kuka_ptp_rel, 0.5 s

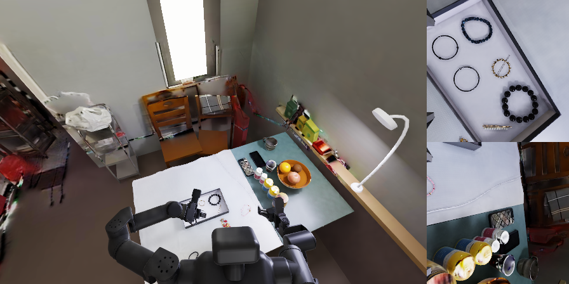R joints 20 -13 -18 -158 -32 79 -2, 366 -246 209, 81 15 -57, 17 -99 -3, 107. L joints -74 65 -95 -127 128 32 64, 350 178 130, 29 -6 -95, -25 -97 -2, 92. Camera -74 52 1316, 64 1 -77, -2 -100 -2

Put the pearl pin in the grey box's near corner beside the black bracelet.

L: PTP_REL {A1 9.88, A2 32.45, A3 1.07, A4 -16.32, A5 -25.80, A6 -6.60, A7 -21.18}
L: GRIP(106.4)
